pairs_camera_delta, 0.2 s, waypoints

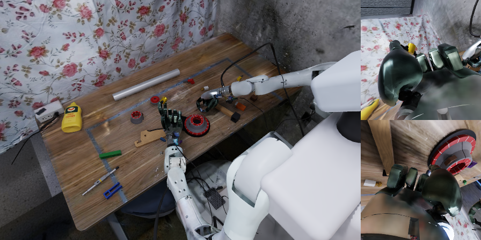R 116 -46 1226, -50 81 30, 60 58 -56, 0, tips 46 -151 236, 44 -158 234, 37 -138 147, 59 -137 142, 72 -143 123. L -74 -82 990, -12 -95 -28, 23 -30 92, 69, tips -40 134 233, -40 218 231, -9 153 138, 12 156 132, 27 165 118. Camera 1002, 0 -59 -81

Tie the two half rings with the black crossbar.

R: position x=+0 y=+0 z=+0 rotation rx=+0.0 ry=-0.1 rz=+0.0 thumb thumb_x=+0 thumb_y=+0 thumb_z=+0 | L: position x=+1 y=+0 z=-12 rotation rx=+3.0 ry=+4.5 rz=-3.3 grip=-43 thumb thumb_x=+0 thumb_y=+0 thumb_z=+0 index index_x=+0 index_y=+0 index_z=+0 ring ring_x=+0 ring_y=+0 ring_z=+0
